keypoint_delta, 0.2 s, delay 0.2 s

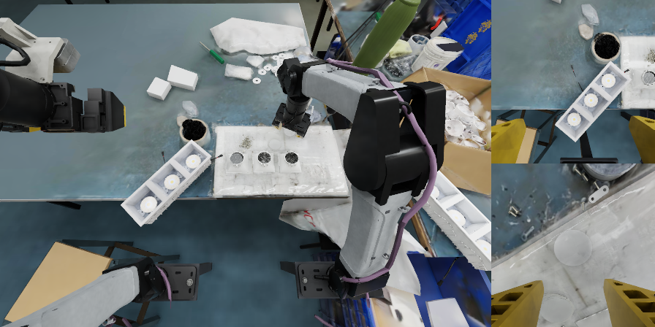R 148 517 383, 8 99 13, 89 -1 -46, 54. L -276 254 213, -2 89 46, 100 1 3, 94. Camera 556, 0 90 44, 100 0 0

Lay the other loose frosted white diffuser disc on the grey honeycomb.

R504506509510498507499499507 L500500500505500500496500500
